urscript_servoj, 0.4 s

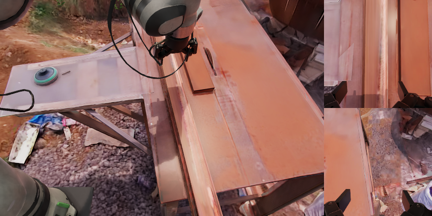R joints -5 -62 -9 -160 -2 125 -8, 348 -541 385, 46 0 -89, -3 -100 -2, 88. L joints -34 19 -6 -117 21 142 -67, 496 92 138, 23 4 -97, 18 -98 0, 88. Camera -132 129 726, 58 1 -82, 1 -100 0
servoj([-0.0817, -1.0815, -0.1490, -2.7998, -0.0421, 2.1886, -0.1481]) # right
rq_move(0) # right
servoj([-0.6001, 0.3294, -0.1087, -2.0447, 0.3591, 2.4759, -1.1674]) # left
rq_move(0) # left

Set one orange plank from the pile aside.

servoj([-0.5325, 0.4288, -0.1607, -1.9725, 0.2193, 2.4358, -1.0294]) # left
